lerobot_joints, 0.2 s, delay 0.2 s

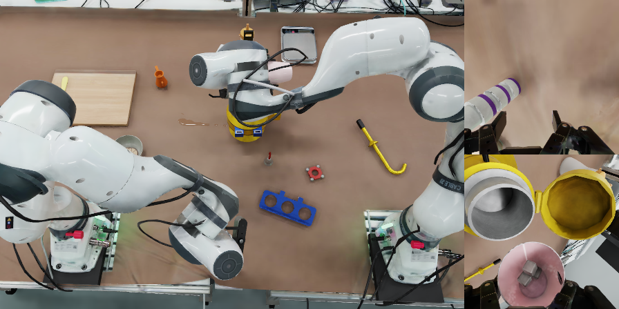R joints 25 34 53 -91 -66 75 -3, 419 -86 294, 51 -57 -65, 84 16 52, 70. L joints -83 12 -19 -136 32 120 -34, -2 127 82, 48 25 -84, -88 13 -46, 67. Camera -285 17 1158, 44 2 -90, 3 -100 -1
{"right_j1.pos": 24.6, "right_j2.pos": 33.5, "right_j3.pos": 52.7, "right_j4.pos": -91.0, "right_j5.pos": -65.7, "right_j6.pos": 75.4, "right_j7.pos": -2.8, "right_grip.pos": 82, "left_j1.pos": -83.2, "left_j2.pos": 12.4, "left_j3.pos": -19.4, "left_j4.pos": -136.3, "left_j5.pos": 31.9, "left_j6.pos": 120.2, "left_j7.pos": -34.4, "left_grip.pos": 79}

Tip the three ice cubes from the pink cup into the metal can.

{"right_j1.pos": 34.8, "right_j2.pos": 40.6, "right_j3.pos": 48.0, "right_j4.pos": -80.8, "right_j5.pos": -71.2, "right_j6.pos": 64.8, "right_j7.pos": -9.2, "right_grip.pos": 36, "left_j1.pos": -83.2, "left_j2.pos": 12.4, "left_j3.pos": -19.4, "left_j4.pos": -136.3, "left_j5.pos": 31.9, "left_j6.pos": 120.2, "left_j7.pos": -34.4, "left_grip.pos": 80}
